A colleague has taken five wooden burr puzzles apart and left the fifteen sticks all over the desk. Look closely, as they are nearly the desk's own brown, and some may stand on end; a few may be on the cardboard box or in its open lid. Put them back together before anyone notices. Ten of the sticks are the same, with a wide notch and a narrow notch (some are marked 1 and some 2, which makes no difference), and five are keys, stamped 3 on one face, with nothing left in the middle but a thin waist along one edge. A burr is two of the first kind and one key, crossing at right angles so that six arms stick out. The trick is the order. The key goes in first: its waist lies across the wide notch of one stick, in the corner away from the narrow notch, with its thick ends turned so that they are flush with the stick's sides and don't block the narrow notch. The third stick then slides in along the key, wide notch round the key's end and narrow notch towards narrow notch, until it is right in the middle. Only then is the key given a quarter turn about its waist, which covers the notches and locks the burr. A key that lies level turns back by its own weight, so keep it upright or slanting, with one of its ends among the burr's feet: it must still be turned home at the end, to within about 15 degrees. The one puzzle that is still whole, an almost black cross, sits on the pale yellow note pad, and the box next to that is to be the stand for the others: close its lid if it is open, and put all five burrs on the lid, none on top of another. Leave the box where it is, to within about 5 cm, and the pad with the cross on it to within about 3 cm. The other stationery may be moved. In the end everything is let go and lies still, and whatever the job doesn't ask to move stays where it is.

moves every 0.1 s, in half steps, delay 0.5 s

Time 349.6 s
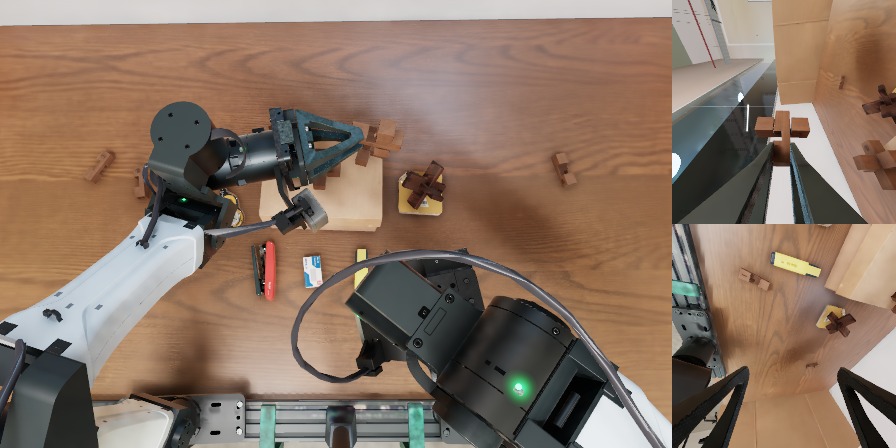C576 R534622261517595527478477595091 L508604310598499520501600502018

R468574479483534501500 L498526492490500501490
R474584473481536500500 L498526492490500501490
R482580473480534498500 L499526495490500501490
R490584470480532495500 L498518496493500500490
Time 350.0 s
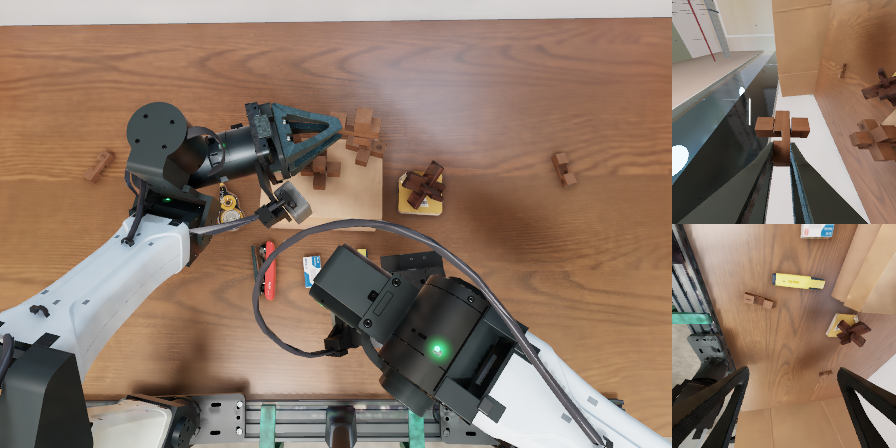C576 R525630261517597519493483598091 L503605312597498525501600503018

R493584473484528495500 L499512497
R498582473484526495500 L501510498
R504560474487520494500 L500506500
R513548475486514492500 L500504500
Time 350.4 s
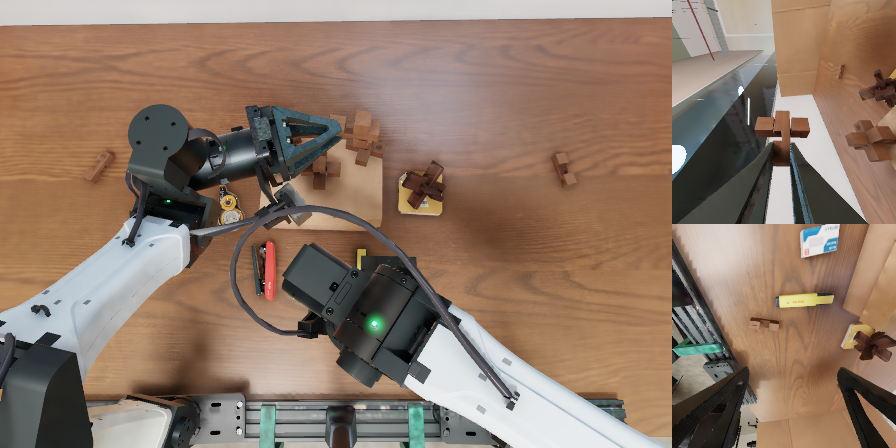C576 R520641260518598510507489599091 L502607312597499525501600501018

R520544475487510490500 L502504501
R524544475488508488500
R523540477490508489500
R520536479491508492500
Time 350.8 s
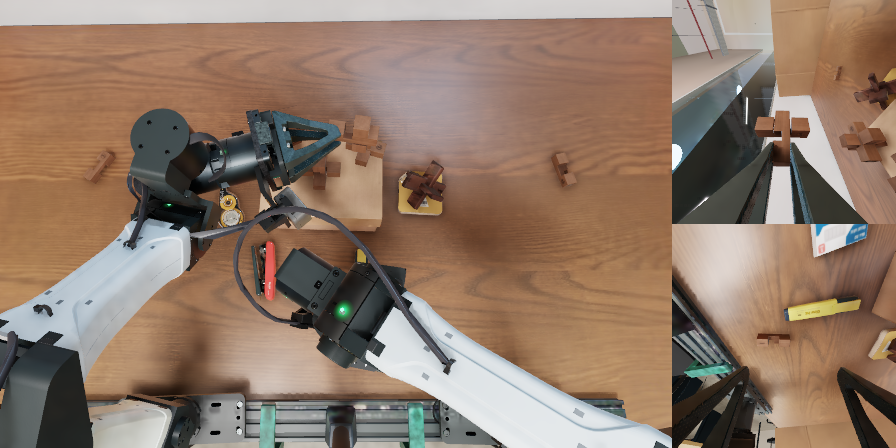C576 R518651257519598503518494598091 L502608311597499525501600500018

R519534481491506492500
R519532481491506492500
R519532481492506490500
R519530481492506490500
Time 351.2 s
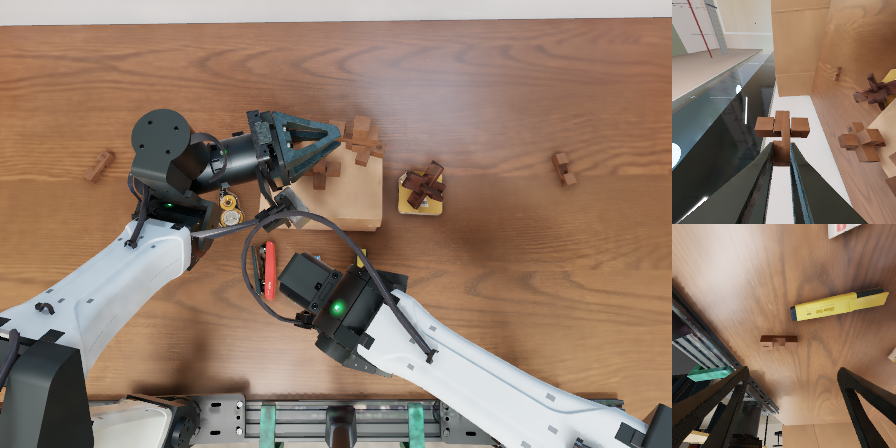C576 R520655255522598499521496598091 L502609311597500525501600499018

R516526484492506493500
R513522487492504493500
R512518488494504494500
R512518488494504494500
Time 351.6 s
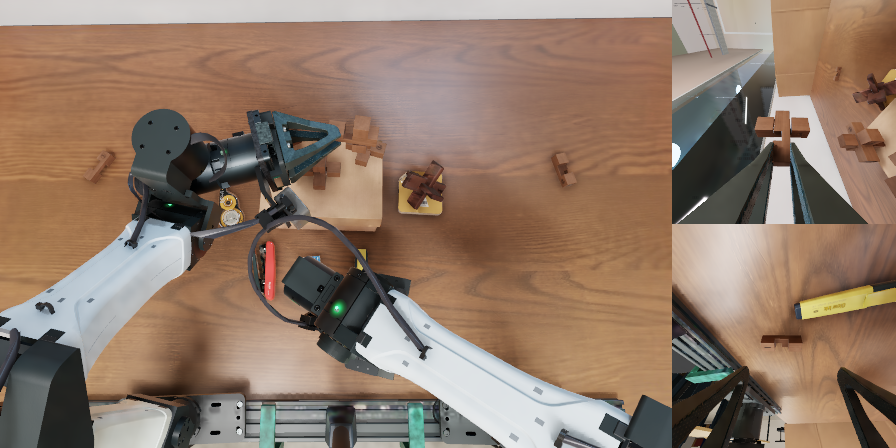C576 R521658254524597497522498597091 L502609311597500525501600499018

R510516487495504497500
R510516487495504497500
R509512489495504497500
R506508494
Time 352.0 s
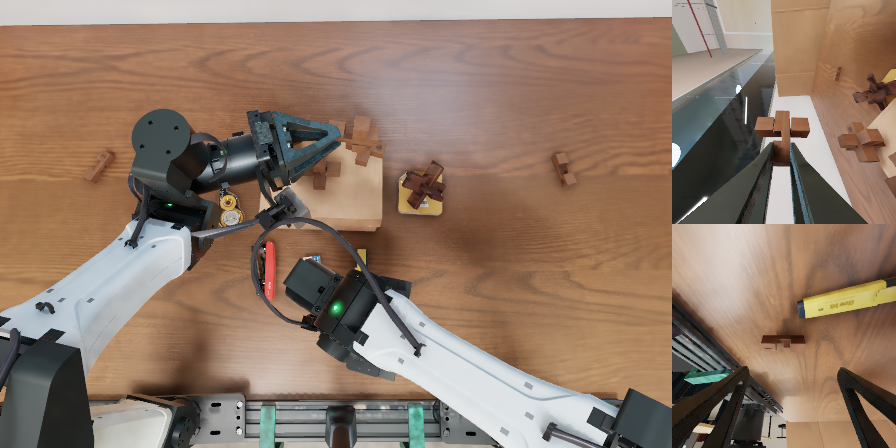C576 R522659253525597496523498597091 L502609311597500525501600499018

R502504497
hold
hold
hold
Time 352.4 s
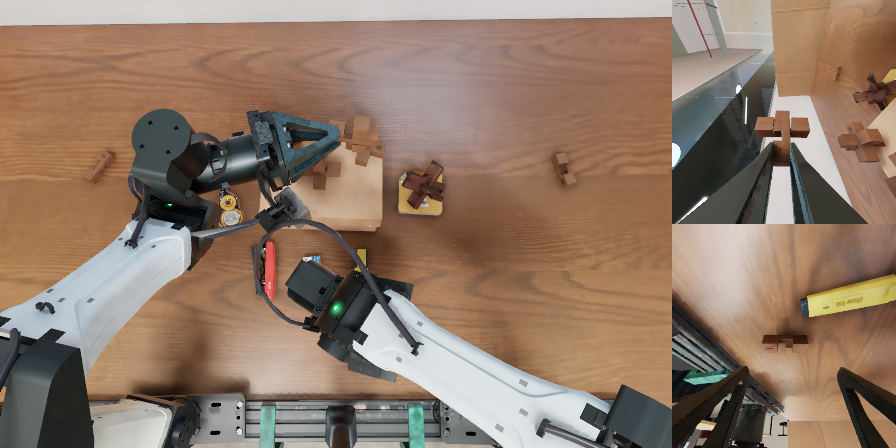C576 R523661252526596494524500597091 L502609311597500525501600499018

hold
R503514490498498496500
R505530480496498495500
R506540478496498495500
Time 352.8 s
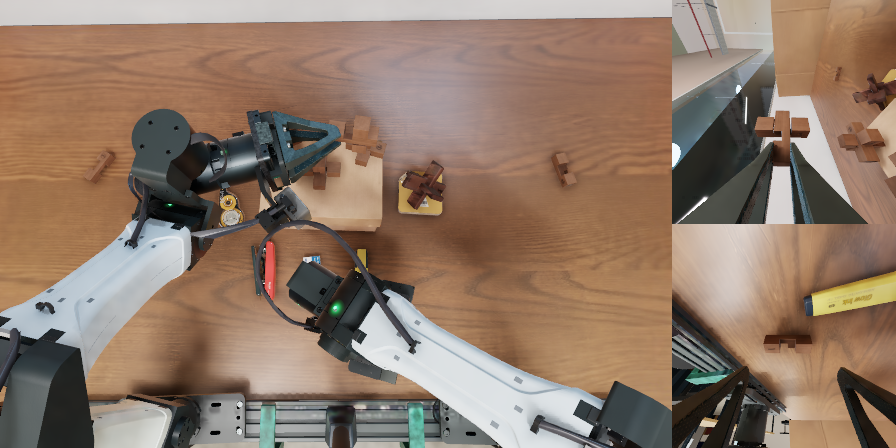C576 R523661252527596493525500597091 L502609311597500525501600499018

R504538481
R504532489
R506526490
R505522491
R504518493
R503514495
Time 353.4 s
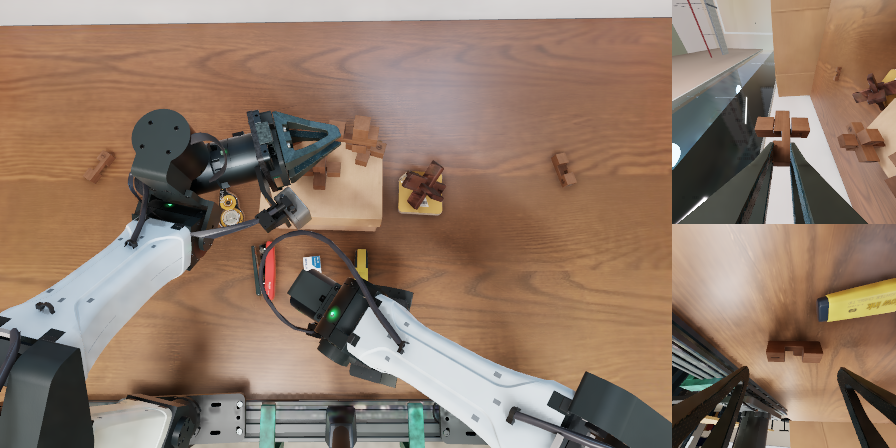C576 R524667249528596492524501597091 L502609311597500525501600499018

R501508503500500500500
R499506509502502501500
R496506514505502503500
R497504512
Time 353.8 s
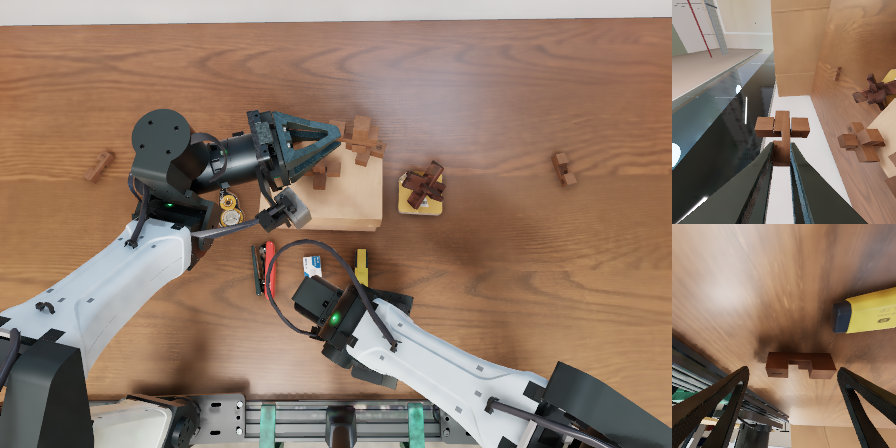C576 R525671248528596491524501597091 L502609311597500525501600499018

R502500508
R503500507
R503500507
R504500505
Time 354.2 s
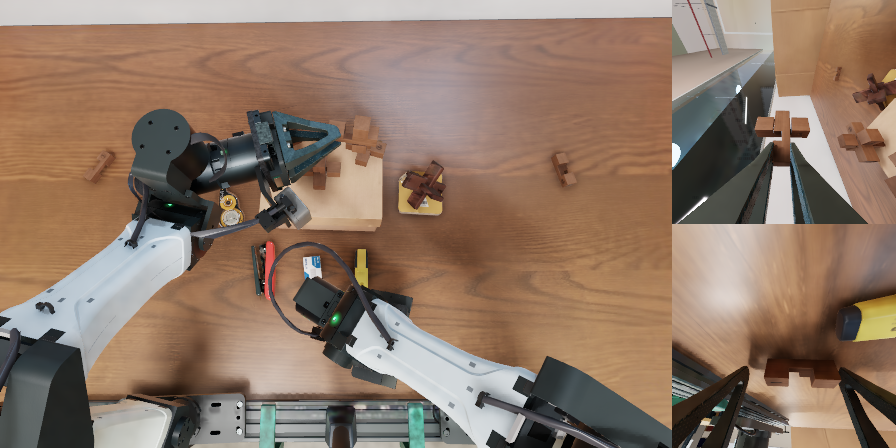C576 R524673249527596492524501597091 L502609311597500525501600499018

R504500505
R504500505
R504500505
R504498505
R502498504
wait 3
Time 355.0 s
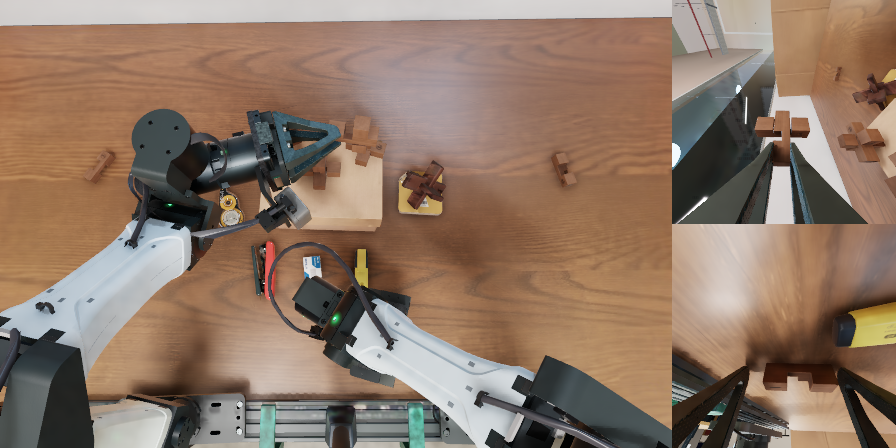C576 R524673249527596492525501597091 L502609311597500525501600499018

hold
R500496500
R498496499500498500460
R497496501499498502460
R497496501499498502460
R497496501499498502460
R497496501499500502460
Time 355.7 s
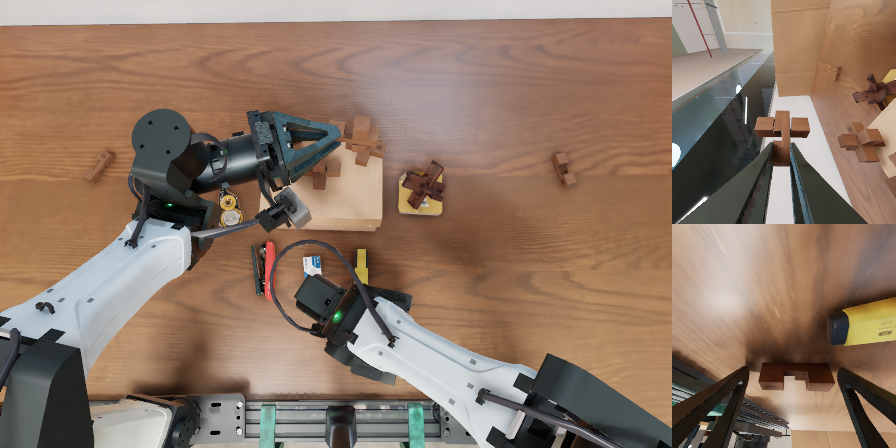C576 R524673250527596493525500597091 L502609311597500525501600499018

R497496501499500502460
R497486501
R497476501
R493456503
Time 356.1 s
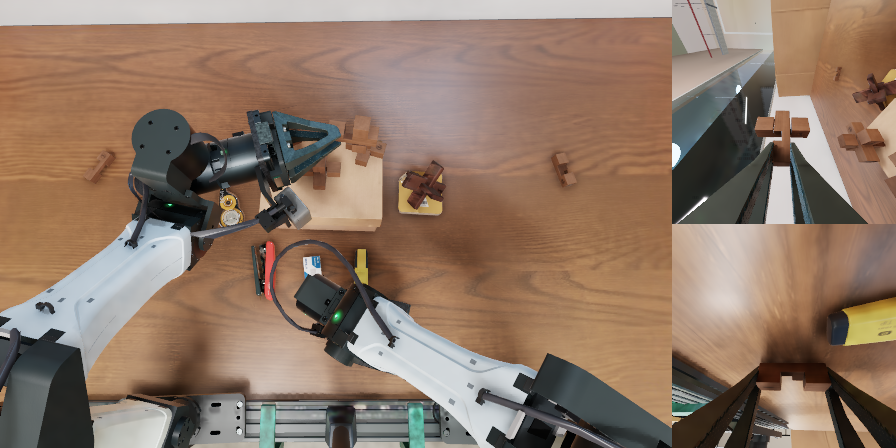C576 R524673250527596493525500597061 L502609311597500525501600499018

R486438508503500507490
R479430508499502518490
R479430504493504526490
R481436500490506536490
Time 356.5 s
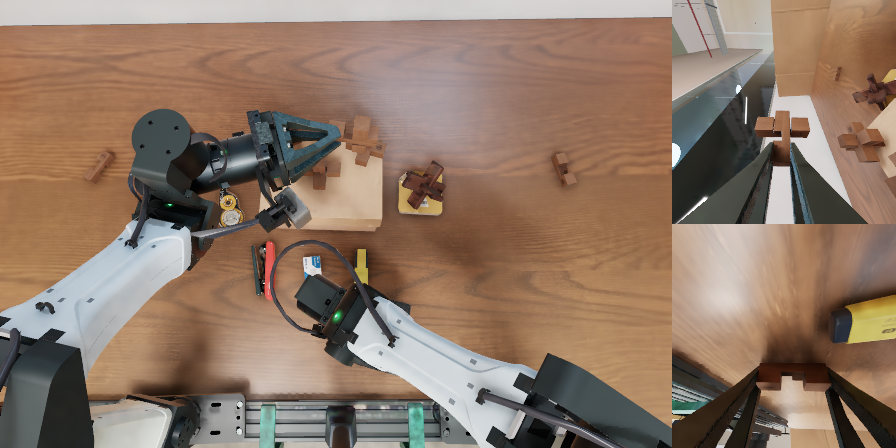C576 R526673249529595492524501597061 L502609311597500525501600499018

R478442498489506542490
R476446497488506547490
R478450494487506548490
R478454494488504551490
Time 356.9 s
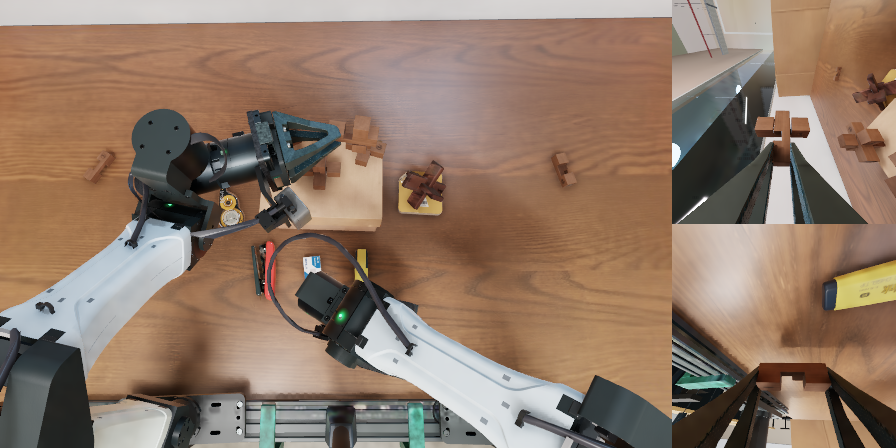C576 R526663249527596490526503597061 L502609311597500525501600499018

R479458492490504552490
R476460493491500553490
R472458497496500556490
R465456504501498557490
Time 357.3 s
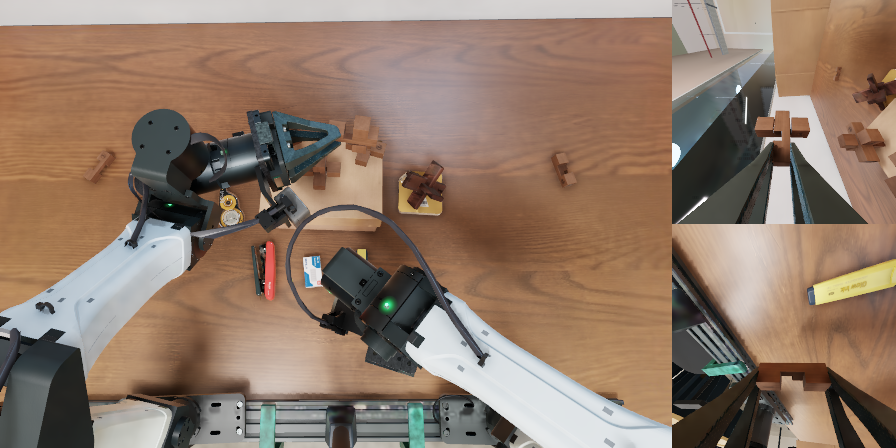C576 R524654251504599487529512595061 L502609311597500525501600499018

R464452506504498556490
R460450513506496555490
R460448516507494554490
R457442521509494555490
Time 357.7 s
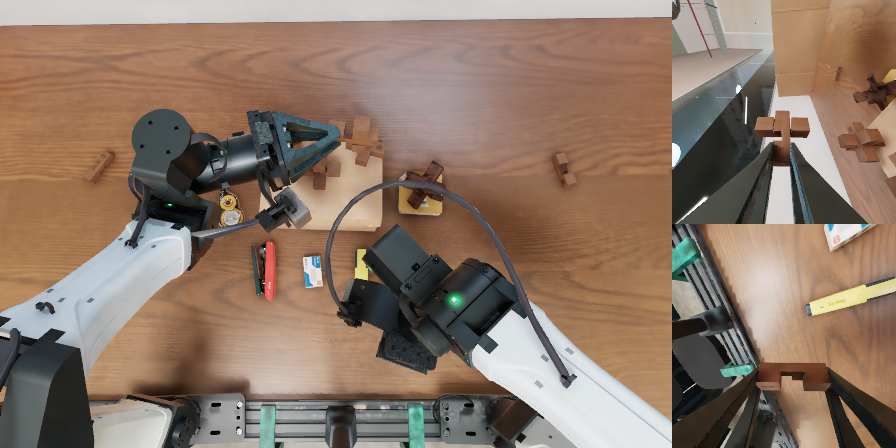C576 R523648252478597486530520593061 L502609311597500525501600499018

R455440524512492554490
R456434527515490553490
R457432528516488551490
R458426531518488551490 L496506502513492498490
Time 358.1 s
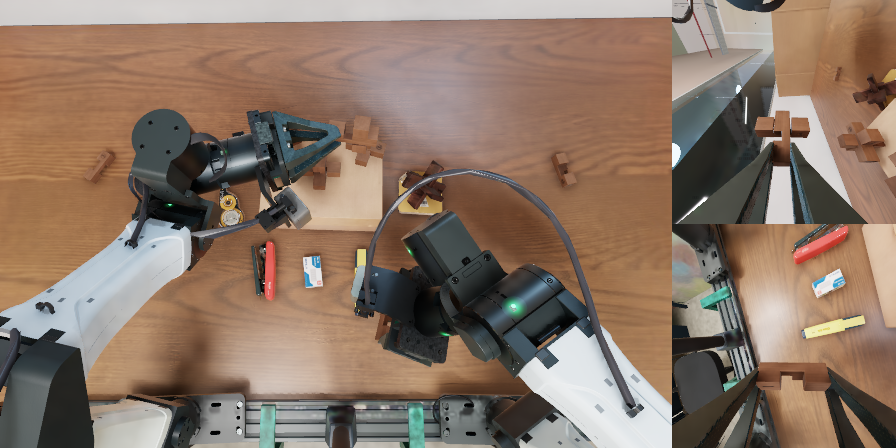C576 R518640257453588493525521594061 L502609311597500525501600499018

R458420535518486551490 L492514505524484496490
R470438519512488538490 L491524504515484498490
R469434524513486536490 L487560494501482498490
R465426535518484539490 L487572483501480498490
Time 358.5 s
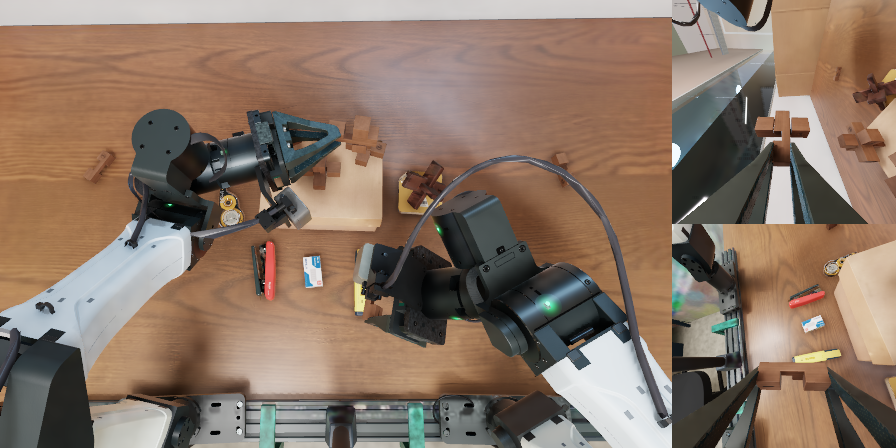C576 R512631265433574501519516597061 L502609311597500525501600499018

R470434531515486533490 L489568484496482500490
R474436528515486530490 L489574475490482501490
R473434533516484531490 L486570461492482502490
R473432537518484532490 L486578454489484503490
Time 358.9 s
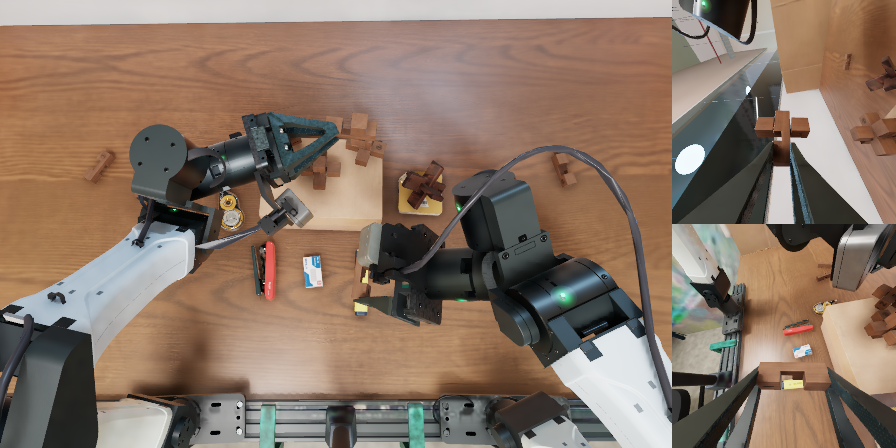C576 R508624270420559505513510599061 L501608312595492530504599515018

R475442546519482530490 L487564443488488504490
R480450549519482530490 L488546439489490503490
R484458546517484526490 L491526441493494503490
R488476535508488519490 L492504463
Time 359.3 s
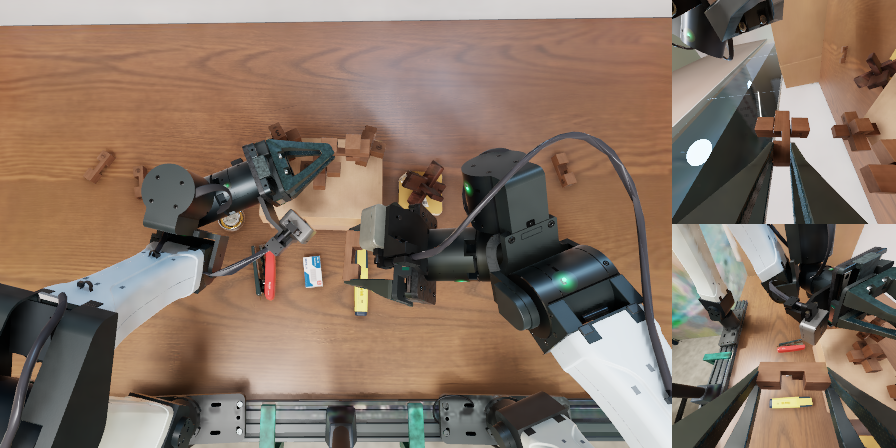C576 R504616277412546507508501600061 L500617307593491536504599517018

R491486527504490512490 L494496480
R493494526502492508490 L493498489
R494494525502494508490 L496500488
R496492523505494508490 L496500488
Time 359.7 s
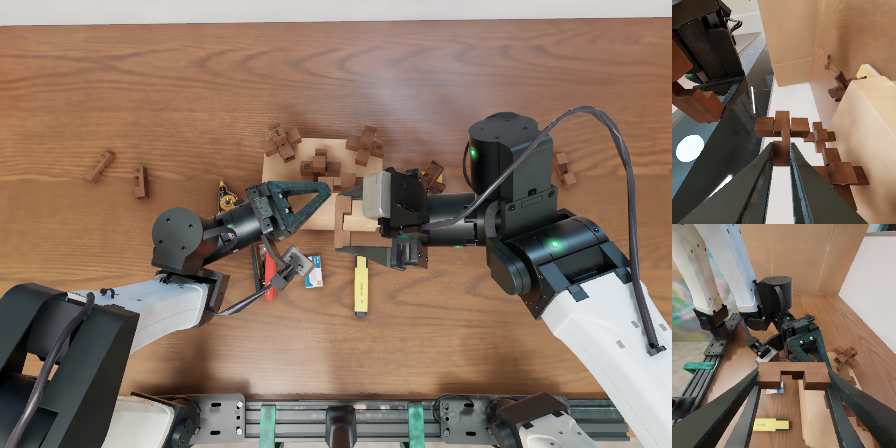C576 R502611286406534507504491599061 L499626297592495540501599510018

R495490520503494507490 L496500488
R495490520503494507490 L496498491
R495490520503494507490 L498500496
R496492519503496507490
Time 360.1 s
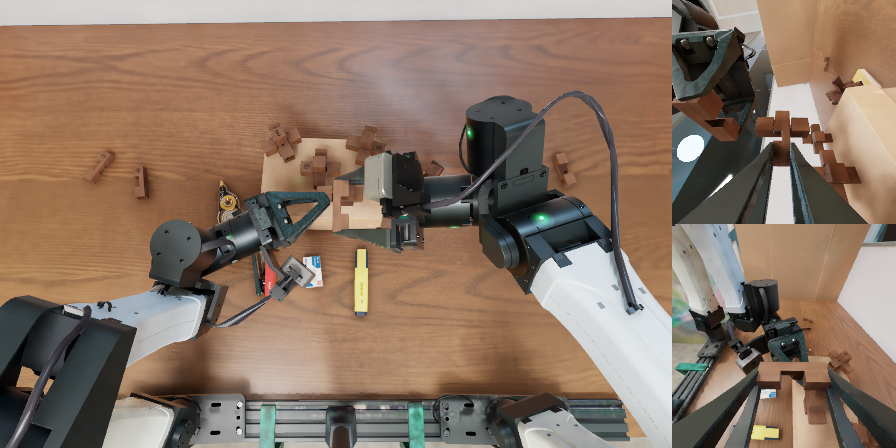C576 R501613290405531505502491600061 L498625296591495540501599511018

R495488516505496508490
R494484510503496507490
R494486506501494505490
R495486504501496505490
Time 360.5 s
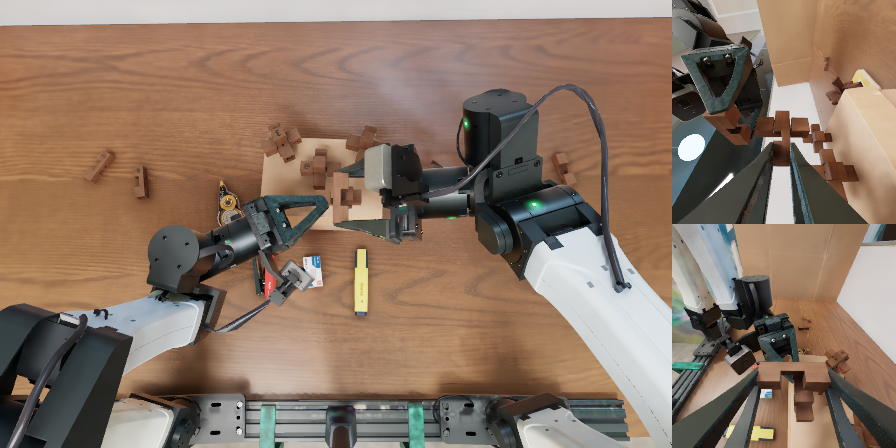C576 R501614292405531504502491600061 L498625295591495542501599511018

R495486504501496505490
R495486504500496504490
R495488504500496504490
R498490503
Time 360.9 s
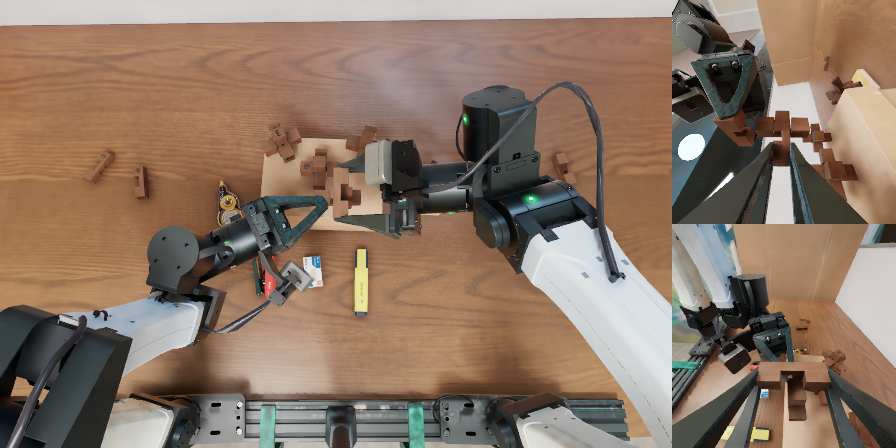C576 R501614294405530505502490599061 L498625295591495542500599511018

hold
hold
hold
hold
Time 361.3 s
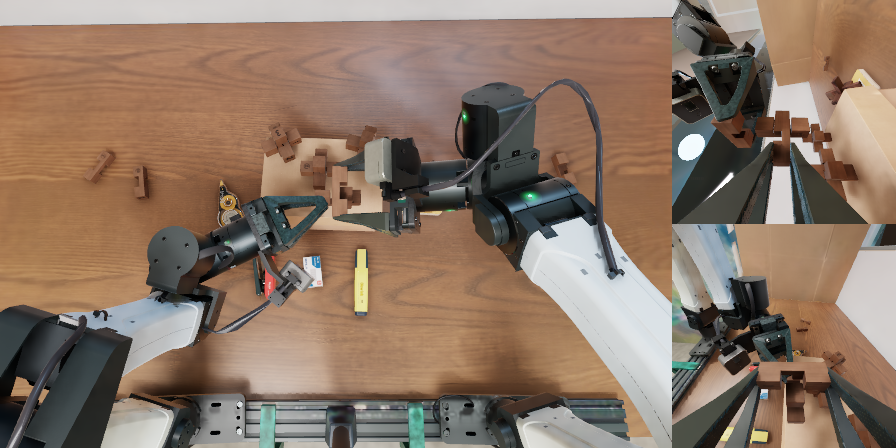C576 R501613294404529503500489599061 L498625295591495542500599511018

hold
R497506501506500501490
R494512499511500502490
R495518497510500503490
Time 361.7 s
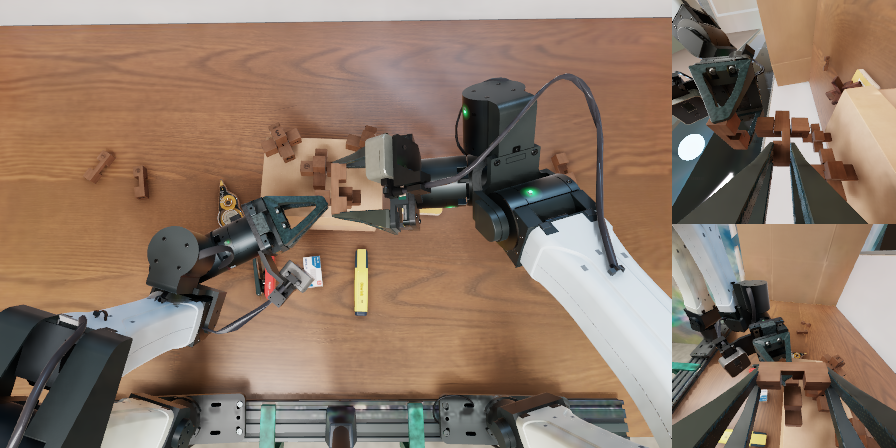C576 R501612294404528503500489599061 L498625295591495542500599511018

R495530490503498499490
R495536485498498499490
R497532486
R499530486
R498528487
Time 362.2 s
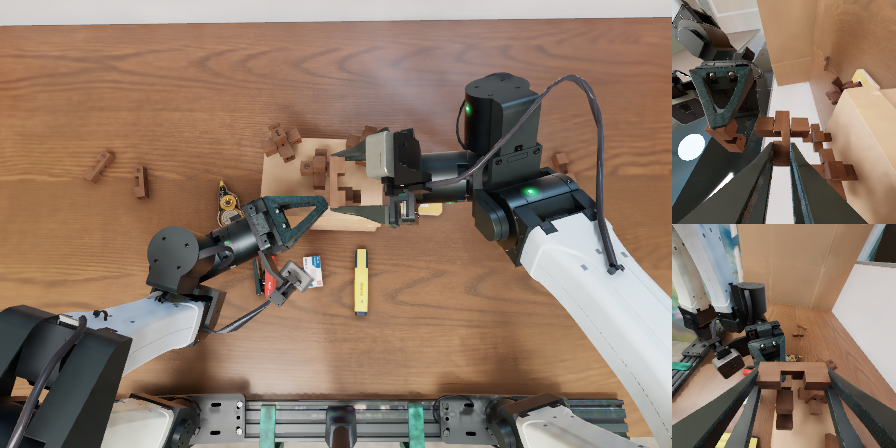C576 R500611296403525505500480598061 L498625295591495542500599511018

R498526487
R498526487
R497520489
R497512493
